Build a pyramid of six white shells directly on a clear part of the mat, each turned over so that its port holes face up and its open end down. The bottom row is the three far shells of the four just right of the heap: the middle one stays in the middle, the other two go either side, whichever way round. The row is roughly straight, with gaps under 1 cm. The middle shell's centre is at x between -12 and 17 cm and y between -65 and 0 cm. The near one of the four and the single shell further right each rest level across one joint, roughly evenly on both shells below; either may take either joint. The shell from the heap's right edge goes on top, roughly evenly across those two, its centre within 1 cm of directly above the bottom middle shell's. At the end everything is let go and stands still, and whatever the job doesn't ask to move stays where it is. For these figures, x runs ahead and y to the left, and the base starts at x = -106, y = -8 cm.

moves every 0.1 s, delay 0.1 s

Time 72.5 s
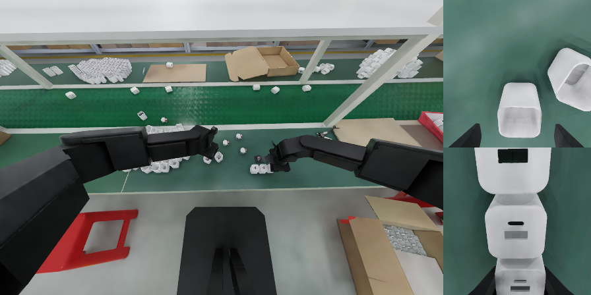C560 R562649304500600500499500600042e623564274 L482644317499600501591501458057e418570291

R500499500500500500518 L500511498
L500513499
L499513499
L499511500
L499506500
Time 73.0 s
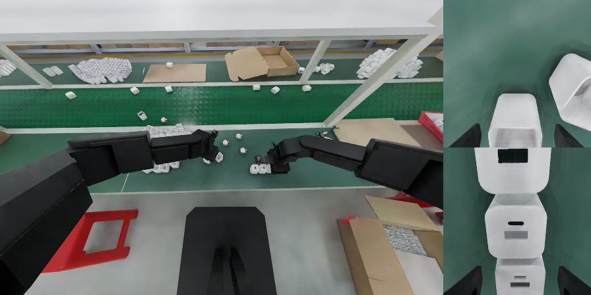C560 R562649304500600500499500600059e623564274 L483649317499600501591501458057e419572290

L499502501
L499500501500500499495
L500499501500500499495
L498498501500500500490
L498498502501500500490
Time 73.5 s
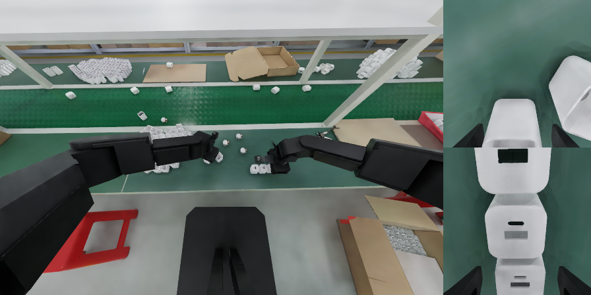C560 R562649304500600500499500600059e623564274 L483651316500600500590500457049e419573290

L498498502501499500490
L498498502501499500490
L498498501500500500490
L498498501500500500490
L499498501501500500490
